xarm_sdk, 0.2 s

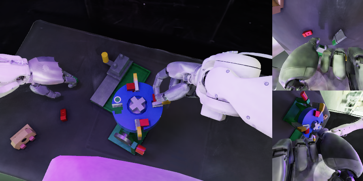R 415 9 244, -41 50 -76, -88 0 47, 0, tips -37 -91 190, -35 -94 191, -21 -75 99, -2 -79 92, 15 -87 82. L 437 322 70, 4 -3 -100, 82 -57 5, 35, tips -48 75 198, -46 119 199, -20 75 102, 0 77 96, 19 83 84. Camera 187 3 796, 38 9 -92, 24 -97 0
right.set_servo_cartesian([415.2, 8.9, 244.2, 148.4, 26.1, -105.4])
right.set_gripper_position(0)
right.move_thumb(-36.5, -90.7, 189.7)
right.move_index(-34.9, -93.7, 190.6)
right.move_middle(-21.0, -75.3, 98.9)
right.move_ring(-2.2, -78.8, 92.5)
right.move_little(14.8, -87.0, 81.6)
left.set_servo_cartesian([436.6, 321.7, 69.8, 177.3, 0.2, 55.3])
left.set_gripper_position(308)
left.move_thumb(-48.0, 75.2, 198.2)
left.move_index(-46.1, 119.1, 199.0)
left.move_middle(-19.7, 74.7, 102.0)
left.move_ring(0.4, 76.5, 95.6)
left.move_little(18.7, 83.1, 84.4)

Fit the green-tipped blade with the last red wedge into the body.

right.set_servo_cartesian([415.4, 8.9, 244.2, 148.4, 26.2, -105.5])
right.move_thumb(-36.6, -90.5, 189.9)
right.move_index(-34.8, -93.6, 190.5)
right.move_little(14.7, -87.1, 81.6)
left.set_servo_cartesian([424.8, 319.4, 69.7, 177.3, 0.2, 52.8])
left.set_gripper_position(330)
left.move_thumb(-47.9, 75.5, 198.1)
left.move_index(-46.0, 118.8, 199.0)
left.move_middle(-19.8, 74.8, 101.9)
left.move_ring(0.3, 76.7, 95.5)
